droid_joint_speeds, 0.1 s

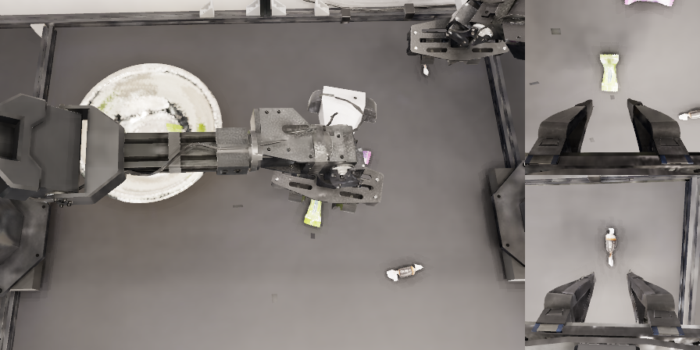R joints -52 0 41 -22 38 57, 290 -301 72, 33 -3 -94, -4 -100 2, 38. L joints 3 44 -35 1 82 -74, 33 -74 82, 1 2 -100, -21 -98 -2, 43. Camera -167 4 787, 33 1 -95, -2 -100 -2

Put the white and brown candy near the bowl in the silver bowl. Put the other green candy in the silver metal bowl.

[-0.09, 0.30, -0.07, -0.10, -0.23, 0.03, 0.37, 0.04, 0.07, 0.06, 0.00, -0.15, 0.04, 0.27]
